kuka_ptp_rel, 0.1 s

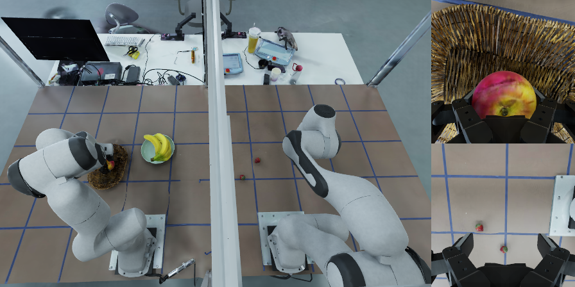R joints 1 -40 -1 -154 -1 113 45, 329 -372 321, -1 -1 -100, -100 -1 1, 85. L joints 27 18 1 -144 -1 163 63, 404 589 38, 0 0 -100, -98 -19 0, 64. Camera -101 12 1244, 47 -3 -88, -2 -100 2

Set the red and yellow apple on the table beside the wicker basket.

L: PTP_REL {A1 0.05, A2 -0.30, A3 0.02, A4 0.00, A5 0.01, A6 -0.29, A7 0.06}
L: GRIP(24.8)
